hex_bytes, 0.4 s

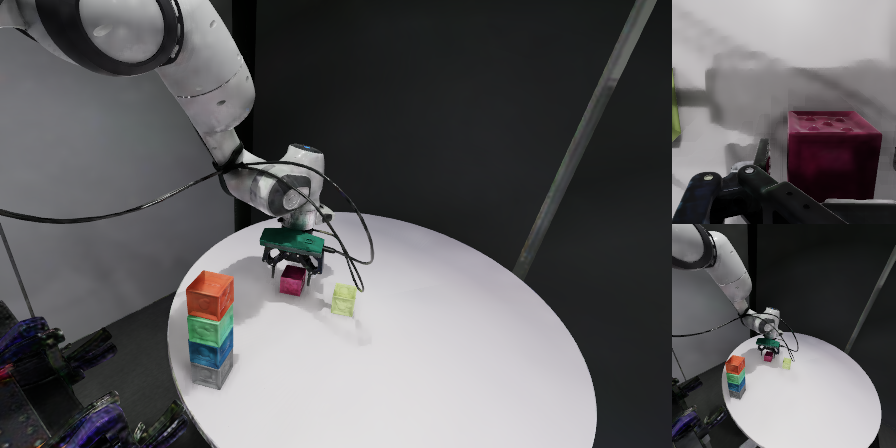R -43 545 702, -2 100 -3, -99 -2 15, 88. Camera 573, 6 46 88, 99 -13 0

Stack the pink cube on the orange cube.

8007FF7FC80180980000A
